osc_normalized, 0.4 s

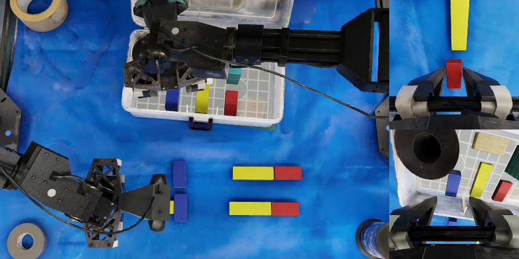R 73 53 93, 0 -1 -100, 12 -99 1, 56. L -145 166 44, 0 0 -100, -100 0 0, 26. Camera -159 6 787, 21 0 -98, 0 -100 0

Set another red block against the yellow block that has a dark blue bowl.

[0.002, -0.002, -0.065, 0.000, 0.001, 0.008, -0.77, 0.002, 0.002, -0.004, 0.000, 0.000, 0.000, 0.56]
